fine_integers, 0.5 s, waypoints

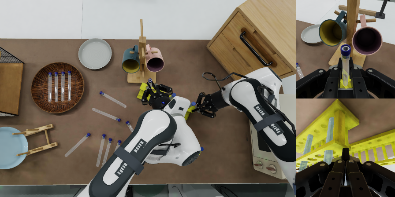R 534 -209 104, -27 59 -76, -92 -40 1, 0. L 635 7 215, 77 31 -56, 37 -93 -1, 15. Camera 464 36 897, 16 -3 -99, -1 -100 2
53420,-20856,10430,-22043,14560,8274,41,63503,704,21464,-25804,-4843,-13670,1465

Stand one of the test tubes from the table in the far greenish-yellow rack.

53528,-20506,8943,-22206,14219,8336,5,63921,1549,21703,-25542,-5250,-13759,0
